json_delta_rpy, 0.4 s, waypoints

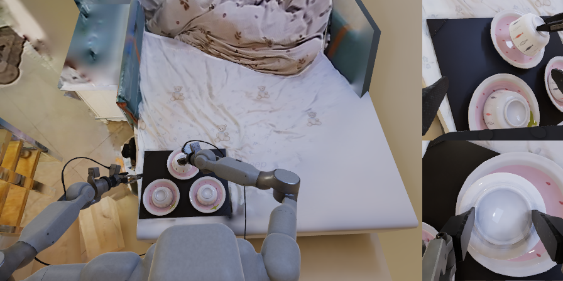R 532 100 130, 33 38 -87, 45 -87 -21, 59. L 427 327 219, 46 -50 -73, -24 -86 44, 100. Camera 60 -20 1367, 43 -3 -90, -4 -100 1

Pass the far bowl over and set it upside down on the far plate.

{"right": {"position": {"x": 9.7, "y": 4.2, "z": -8.5}, "rotation": {"roll": -11.5, "pitch": -3.2, "yaw": 3.2}, "grip": 0.18}, "left": {"position": {"x": 2.3, "y": 6.1, "z": 2.5}, "rotation": {"roll": 0.7, "pitch": -0.4, "yaw": 0.8}, "grip": 1.00}}
